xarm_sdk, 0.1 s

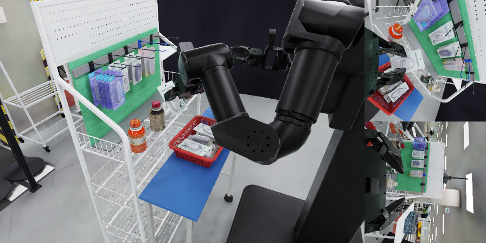R 340 -233 278, 99 15 7, 14 -99 9, 89. L 435 124 186, 61 -42 -67, -62 -79 -7, 38. Camera 50 872 618, 36 -76 -54, -91 -42 0
right.set_servo_cartesian([340.3, -233.0, 277.7, 52.6, -83.8, 135.7])
right.set_gripper_position(850)
left.set_servo_cartesian([435.2, 123.7, 186.2, -174.3, -47.6, -42.3])
left.set_gripper_position(361)

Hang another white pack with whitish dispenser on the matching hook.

left.set_servo_cartesian([441.5, 126.3, 206.3, -166.6, -53.9, -43.8])
left.set_gripper_position(215)
